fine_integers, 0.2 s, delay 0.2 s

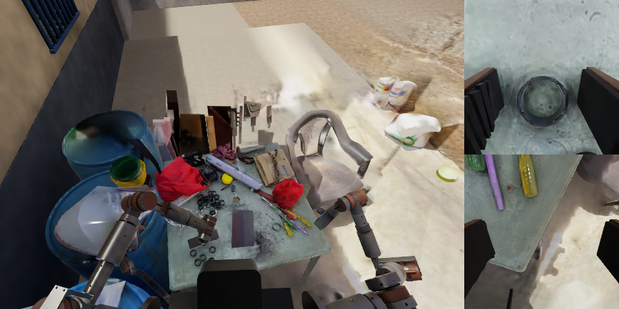R 458 -465 147, 27 -4 -96, 60 -77 21, 72. L 429 145 20, 36 13 -92, 34 -94 0, 49. Camera -114 -10 1256, 68 -1 -73, -3 -100 -2
45842,-46482,14663,28143,9965,3729,7190,42943,14550,1964,-29680,-5201,-5866,4930

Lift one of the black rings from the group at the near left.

45742,-44498,15048,28472,10770,4418,6220,42954,14598,1963,-29778,-5132,-5836,2211
